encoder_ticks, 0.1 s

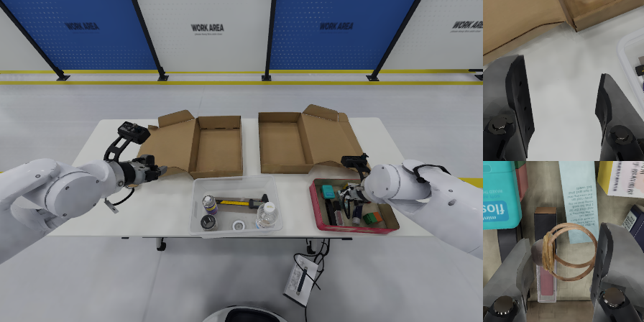R joints -25 -35 14 -86 -9 33 56, 490 -337 74, 29 -2 -96, -5 -100 1, 38. L joints 14 -19 -7 -107 7 14 -34, 520 281 221, 66 -25 -71, -36 -93 0, 40. Camera 214 24 682, 58 2 -82, 1 -100 -1
1759,1651,2202,1075,1944,2427,2688,38,2211,1832,1967,835,2130,2208,1660,40

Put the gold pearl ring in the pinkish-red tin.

1746,1653,2202,1089,1948,2415,2673,31,2211,1832,1967,835,2130,2208,1660,41
